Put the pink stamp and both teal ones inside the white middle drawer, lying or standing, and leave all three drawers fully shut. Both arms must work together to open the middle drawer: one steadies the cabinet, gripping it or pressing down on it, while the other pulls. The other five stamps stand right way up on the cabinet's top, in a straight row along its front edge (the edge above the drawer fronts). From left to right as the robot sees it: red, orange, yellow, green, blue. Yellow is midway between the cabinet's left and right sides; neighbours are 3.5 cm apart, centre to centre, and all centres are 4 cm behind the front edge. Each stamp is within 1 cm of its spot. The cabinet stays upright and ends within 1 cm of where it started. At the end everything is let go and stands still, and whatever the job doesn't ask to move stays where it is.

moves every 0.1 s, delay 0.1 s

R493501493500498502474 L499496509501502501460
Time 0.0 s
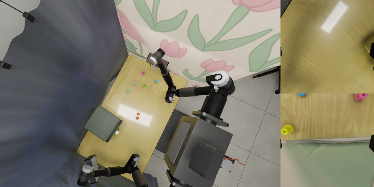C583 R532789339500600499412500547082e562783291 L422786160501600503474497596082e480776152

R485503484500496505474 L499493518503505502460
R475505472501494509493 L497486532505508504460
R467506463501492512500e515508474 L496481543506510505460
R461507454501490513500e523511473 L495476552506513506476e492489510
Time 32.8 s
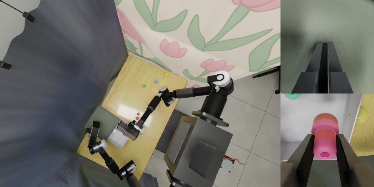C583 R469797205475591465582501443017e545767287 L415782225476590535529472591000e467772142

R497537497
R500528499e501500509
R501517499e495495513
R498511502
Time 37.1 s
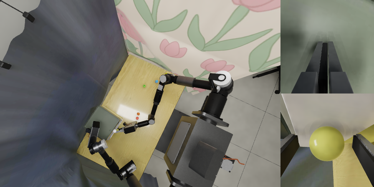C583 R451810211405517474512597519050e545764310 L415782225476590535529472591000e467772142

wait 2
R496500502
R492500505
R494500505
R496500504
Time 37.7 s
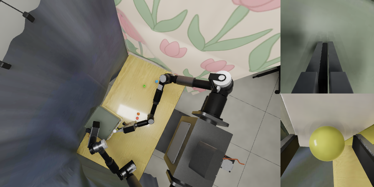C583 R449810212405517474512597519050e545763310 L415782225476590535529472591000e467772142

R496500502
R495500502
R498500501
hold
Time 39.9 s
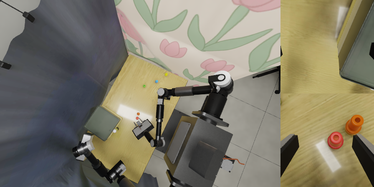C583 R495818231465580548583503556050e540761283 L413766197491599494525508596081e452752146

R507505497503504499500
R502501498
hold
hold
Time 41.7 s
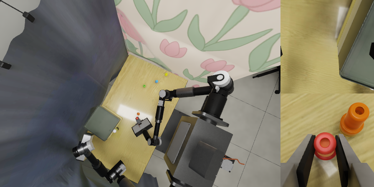C583 R493830236467579552585500553017e543764282 L413766197491599494525508596081e452752146

hold
R500489500
R500479500
R492465496499494498490
R484453493497487495490
R473447489495480494490
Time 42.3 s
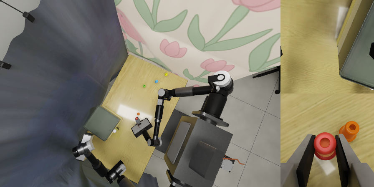C583 R491819236467581549581498558017e540761284 L413766197491599494525508596081e452752146

R466445486495474494490
R464444486495473496490
R464444487495472497490e488478515
R464444487497471499490e492483512
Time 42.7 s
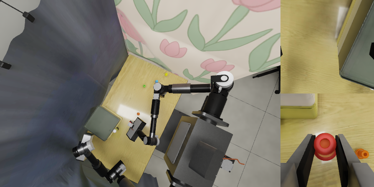C583 R475792228458587524546497589017e530745293 L413766197491599494525508596081e452752146

R465446485496472500490
R458452482497471502490
R450459481498469505490e494485506
R445474480498470507490e499499499
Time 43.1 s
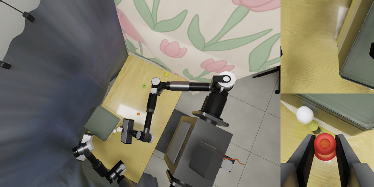C583 R457771220450587498499501600017e527737297 L413766197491599494525508596081e452752146

R442490477498472507490
R447499479500475508490
R452503482500478509490e501503491
R467508487500488505490e502508484
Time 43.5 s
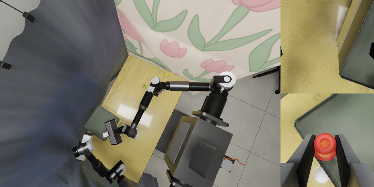C583 R433770210445580475458499591017e526735296 L413766197491599494525508596081e452752146

R480512491
R490511495
R499510498
R500507501
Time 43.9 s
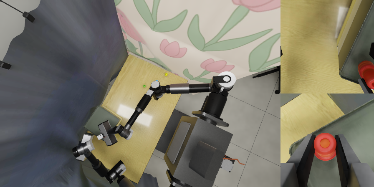C583 R428774207445579474456500590017e526737291 L413766197491599494525508596081e452752146

R500502501
hold
hold
R500503500
R500505500
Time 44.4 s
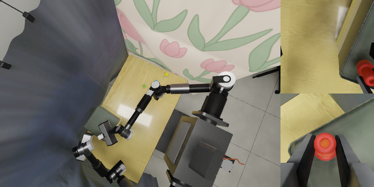C583 R428775207445579474456500590017e527738291 L413766197491599494525508596081e452752146

R500505500
R500505501
R500503501500500500514
R500501500500500500514
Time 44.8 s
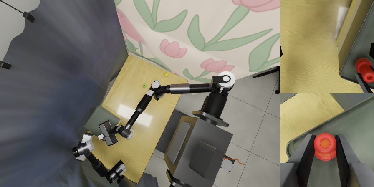C583 R428777207445579474456500590026e527739291 L413766197491599494525508596081e452752146

hold
hold
R505490503
R509480506
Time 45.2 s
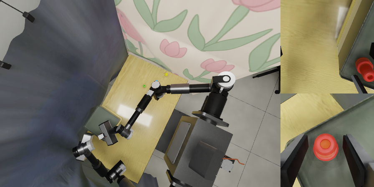C583 R429776208445580474456500590032e527739292 L413766197491599494525508596081e452752146

R525481518494506492500
R540486529487512483500
R547491536485515479500
R552496540485517476500e517527522
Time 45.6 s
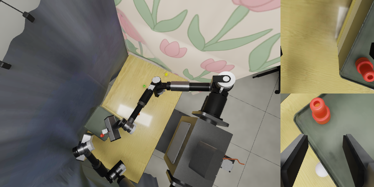C583 R445770219459586469474521594032e530743301 L413766197491599494525508596081e452752146

R552502541485519473519e518529518
R552506539486520471519
R548520537489521470500
R544534533490522469500
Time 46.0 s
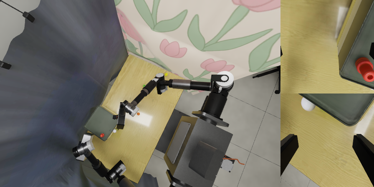C583 R469773235487590459517543589050e538754309 L413766197491599494525508596081e452752146

R535548526492521469500
R527558520494519470500
R525561517497518470500
R524562517499518470500
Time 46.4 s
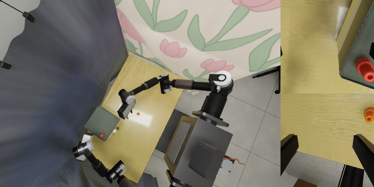C583 R482796245515585450561532572050e547765311 L413766197491599494525508596081e452752146

R521556515500515473500
R519550514500513475500
R514535509500510482500
R510523506501506488500
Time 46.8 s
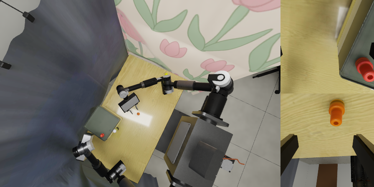C583 R490818252534576445582505557050e551769310 L413766197491599494525508596081e452752146

R505511502501502494500e498497502
R501502500e498497504
hold
hold
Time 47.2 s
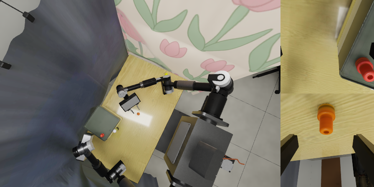C583 R492820251537574444583500556050e551769310 L413766197491599494525508596081e452752146

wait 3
R503506496
R506512491
R509517487
R510519485
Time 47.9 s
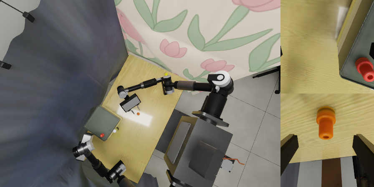C583 R494825249537575445583500555050e552771308 L413766197491599494525508596081e452752146

R509516487
R508513490
R504507495500500500460e502500505
R501501499500500500460e499497508
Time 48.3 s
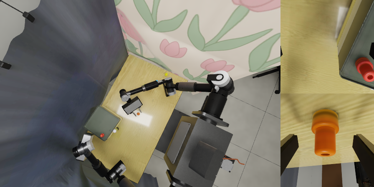C583 R497830243537574444583500556024e554774307 L413766197491599494525508596081e452752146

R500500502500500500476
R500500501500500500483
R500500500500500500484
R500500500500500500484
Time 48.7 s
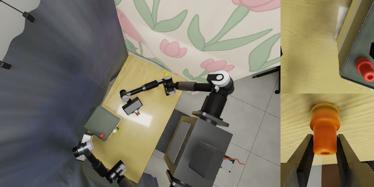C583 R496830244537575444583501556017e554773308 L413766197491599494525508596081e452752146

R500489500
R500478500
R497463499500501500490
R495451498501502500490
R484444493504511502490
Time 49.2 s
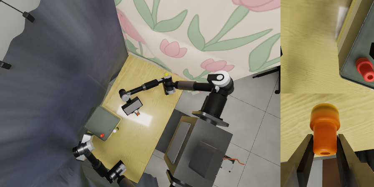C583 R496815244536575445584499554017e552771310 L413766197491599494525508596081e452752146

R475440488507521503490
R473439486506523503490
R472440486505523503490
R468442484503524503490
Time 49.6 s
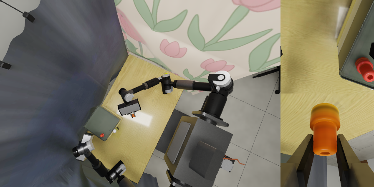C583 R484790239514582444598497521017e547766310 L413766197491599494525508596081e452752146

R465444482501525503490
R456457478500526503490
R446469474498527503490e481479489
R442484471496526502490e484482487
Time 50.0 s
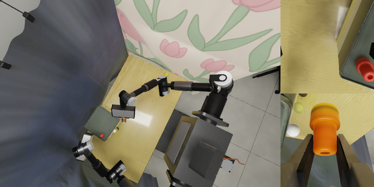C583 R464770229486581443598502479017e540759304 L413766197491599494525508596081e452752146

R440497472496524502490
R446502473494522502490
R452502473493520502490
R468508478496511500490e492489490
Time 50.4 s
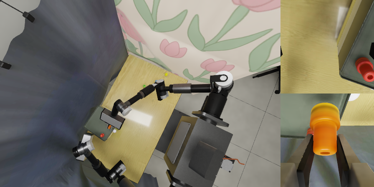C583 R438769218463575446584502445017e536754297 L413766197491599494525508596081e452752146

R482511482e491486498
R490511493
R498512498
R500507499
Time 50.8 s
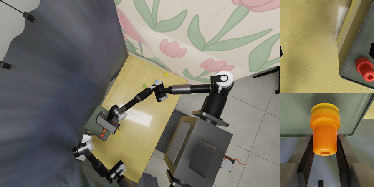C583 R433774214462575446582501443017e534752295 L413766197491599494525508596081e452752146

Re500498507
Re499498507
hold
hold
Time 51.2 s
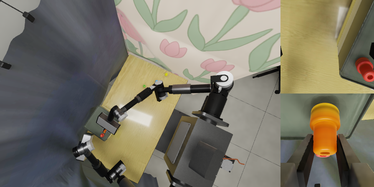C583 R434775213463575446583501444017e534752295 L413766197491599494525508596081e452752146

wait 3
R499501498
R498503496
R499504496
R500504498e499496508
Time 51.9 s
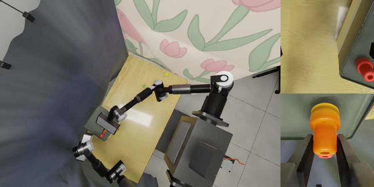C583 R433776213462575446583501444017e533751296 L413766197491599494525508596081e452752146

R499502500500500501514e498494512
R499501502500501501514
hold
hold
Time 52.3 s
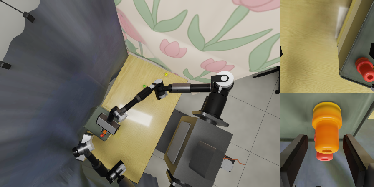C583 R433776212461574446582501443032e533750298 L413766197491599494525508596081e452752146

R503491504
R507481508
R523481516503500498500
R538485523506500496500e505500526
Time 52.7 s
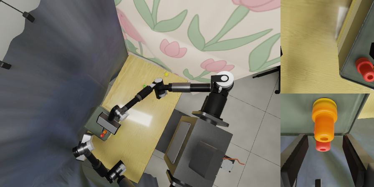C583 R438771216463576447582501443031e534750302 L413766197491599494525508596081e452752146

R548491526507500496500e509506528
R555497528508500495500
R551500525507500495500
R544499522506500497500
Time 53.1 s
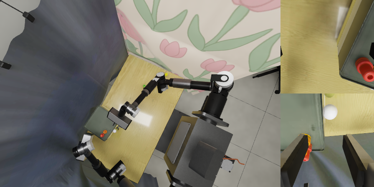C583 R460768227469584456582501443031e537752311 L413766197491599494525508596081e452752146

R531499515504500498500
R520499510503500498500e505507501
R510500505502500499519e503506496
R502499500500500500519
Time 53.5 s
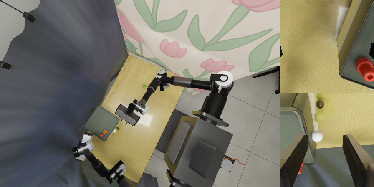C583 R470768232471588461582502443046e540755315 L413766197491599494525508596081e452752146

hold
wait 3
R500501501e501502500
R498503503499503500500e503505499
R495505507499508499500e505508497
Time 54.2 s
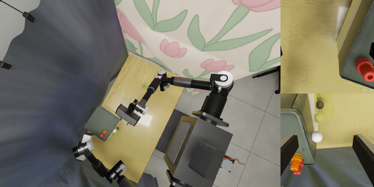C583 R470769232471587461581501442050e541756314 L413766197491599494525508596081e452752146

R493508512499511498500e507512495
R492510515499514499500e510516493
R491513519498518499500e513519492
R491515523497521498500e515521490
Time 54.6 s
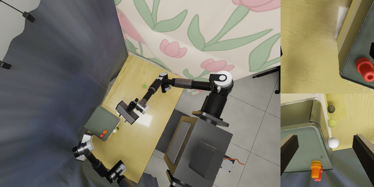C583 R467772239465587466569500427050e544761312 L413766197491599494525508596081e452752146

R493518527498524497500e517523488
R495521531497526496500e520524486
R497524536497528496500e523526485
R502527541497531496500e526526484
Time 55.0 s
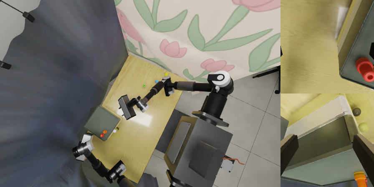C583 R463782255457588481530494405050e554773306 L413766197491599494525508596081e452752146

R507529543497533496500e529526483
R513531547497535496500e531526482
R520533549497536496500e533525481
R528534550498537496500e535523480
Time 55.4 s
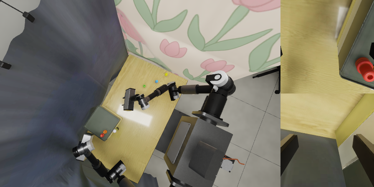C583 R467792273456590499483490402050e564782299 L413766197491599494525508596081e452752146

R536535550499538496500e536521479
R543535550500538496500e537519478
R549533549502538496500e537516477
R556530545503537496500e537514478
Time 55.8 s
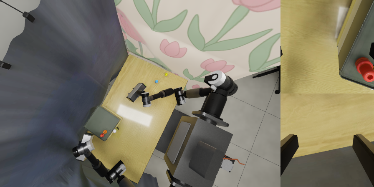C583 R487808299469591527425494435050e581792289 L413766197491599494525508596081e452752146

R561527541504536497500e537512478
R564524537505535497500e536509478
R566520533507533497500e534507479
R566516528508531497500e533505480
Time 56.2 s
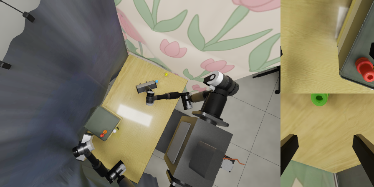C583 R514817316493589546401500484050e596796279 L413766197491599494525508596081e452752146

R565512523508528497500e531503482
R561507519509525497500e528501483
R556504515509522498500e525500484
R549502511508519498500e523499486
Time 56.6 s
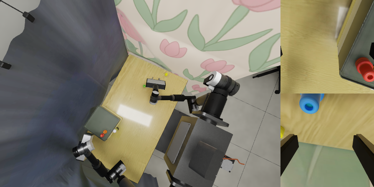C583 R541820325516581557403503524050e608797272 L413766197491599494525508596081e452752146

R542501508508516498500e518499489
R533499505507512499500e515499491
R524499503504508499500e511499494
R514500501502505499500e505499497
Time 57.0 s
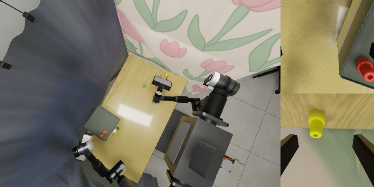C583 R556820328529575560409501542050e615797268 L413766197491599494525508596081e452752146

R505500500e502500499
hold
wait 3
R503506505
R505512511
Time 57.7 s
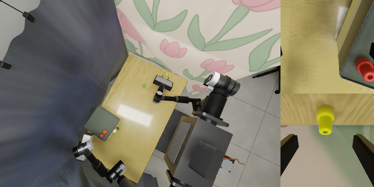C583 R557820328530574560410501544050e617797270 L413766197491599494525508596081e452752146

R508517515e514504525
R510519517e517504530
R509515517
R507513512
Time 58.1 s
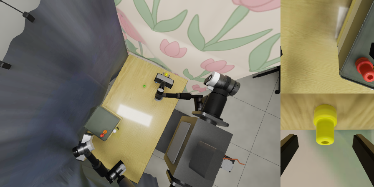C583 R561828335530574560410501544050e622798276 L413766197491599494525508596081e452752146

R503507505500500500460
R501501501500500500460e503501513
R500500500500500500476e502501513
R500499502501500500483
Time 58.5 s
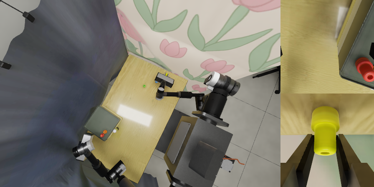C583 R562830336530574560410501544017e624798279 L413766197491599494525508596081e452752146

R500500500500500500484
R500500500500500500484
R500489500
R500479500
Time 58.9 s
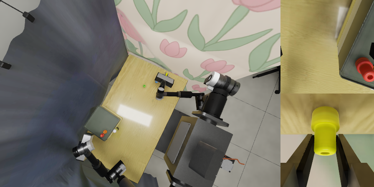C583 R562828336531574560411502545017e622798280 L413766197491599494525508596081e452752146

R494466497499499500490
R490456493498498500490
R470463481490487500490e464500513
R454473468482478499490e455498512
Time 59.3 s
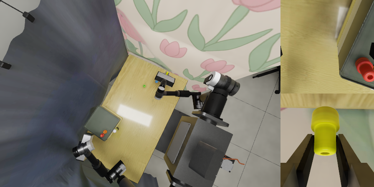C583 R556813332527578556407507536017e612798282 L413766197491599494525508596081e452752146

R448476465483476500490
R447479464484475501490
R448479463485475502490
R448479462486474503490
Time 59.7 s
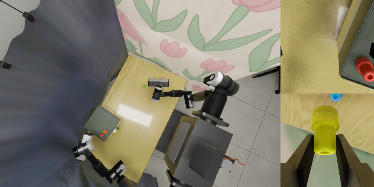C583 R534804316508591540401511495017e594796284 L413766197491599494525508596081e452752146

R449478461488473504490e462489506
R451477460489473505490e464488510
R453475461491473506490
R454474459493473505490
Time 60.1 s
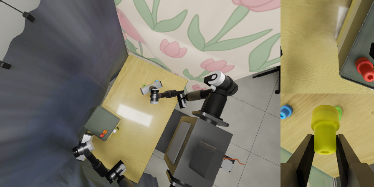C583 R512795298488597522411500453017e578790284 L413766197491599494525508596081e452752146

R456473457495473506490
R458473456495473507490e469484512
R460473455497473507490e470483518
R460472459499473509490
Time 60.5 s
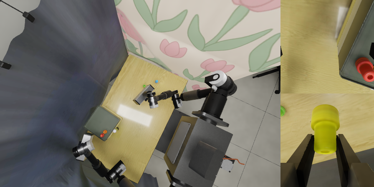C583 R493783279472596506440488421017e565783285 L413766197491599494525508596081e452752146

R460472457499473510490
R460472456500474511490e473480517
R459477455501475512490e475480524
R458482457503475512490
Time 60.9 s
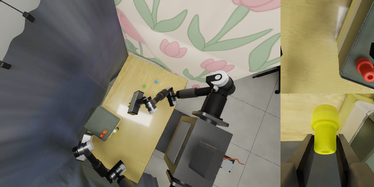C583 R475772258457590490480480404017e554776290 L413766197491599494525508596081e452752146

R459489455505479512490
R458493453506482512490e479479513
R458499452508483512490e478476516
R457502456509484513490
